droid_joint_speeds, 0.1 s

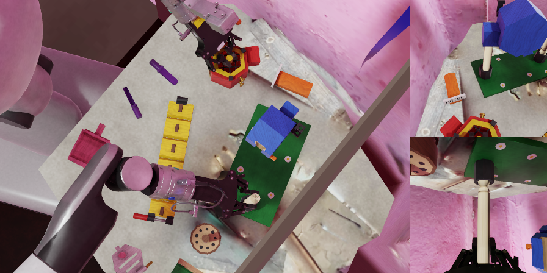R joints 59 43 -85 -112 -90 -9 62, 511 -88 147, 84 14 -53, -16 99 0, 18. L joints 8 51 21 -126 -56 43 22, 391 187 78, 67 -27 -69, -39 -92 -1, 13. Camera 459 -202 1343, -5 17 -98, 96 29 0

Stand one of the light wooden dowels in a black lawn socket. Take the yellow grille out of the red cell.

[-0.04, -0.01, -0.03, 0.04, -0.05, 0.04, -0.03, 1.00, 0.00, 0.00, 0.00, 0.00, 0.00, 0.00, 0.00, 1.00]
